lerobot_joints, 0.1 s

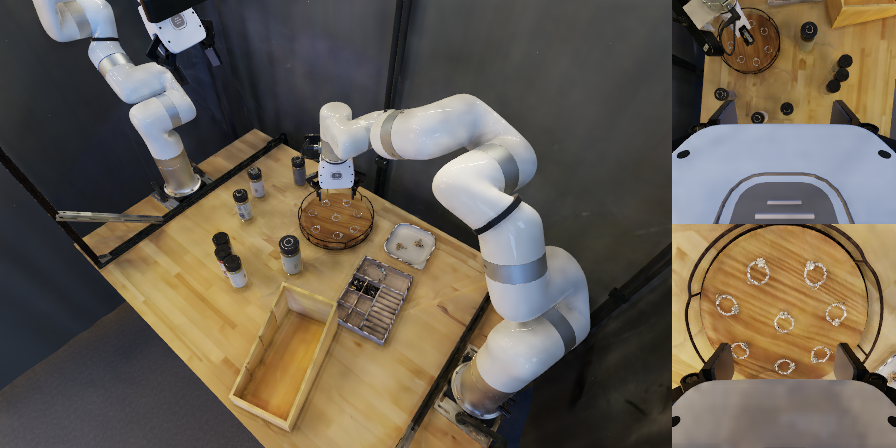R joints 160 -33 -180 90 -2 56 31, 206 30 116, 0 0 -100, 65 -76 0, 89. L joints -8 -56 5 56 9 85 -4, 39 278 488, 6 -41 -91, -100 -7 -3, 89. Camera -386 -436 895, 50 40 -77, 62 -79 0
{"right_j1.pos": 160.1, "right_j2.pos": -33.3, "right_j3.pos": -180.1, "right_j4.pos": 89.7, "right_j5.pos": -1.7, "right_j6.pos": 55.6, "right_j7.pos": 31.2, "right_grip.pos": 100, "left_j1.pos": -8.0, "left_j2.pos": -55.8, "left_j3.pos": 5.4, "left_j4.pos": 55.8, "left_j5.pos": 9.2, "left_j6.pos": 85.3, "left_j7.pos": -4.5, "left_grip.pos": 100}

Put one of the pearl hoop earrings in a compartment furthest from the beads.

{"right_j1.pos": 160.1, "right_j2.pos": -33.4, "right_j3.pos": -180.0, "right_j4.pos": 89.5, "right_j5.pos": -1.7, "right_j6.pos": 55.5, "right_j7.pos": 31.2, "right_grip.pos": 96, "left_j1.pos": -8.0, "left_j2.pos": -55.8, "left_j3.pos": 5.4, "left_j4.pos": 55.8, "left_j5.pos": 9.2, "left_j6.pos": 85.3, "left_j7.pos": -4.5, "left_grip.pos": 100}
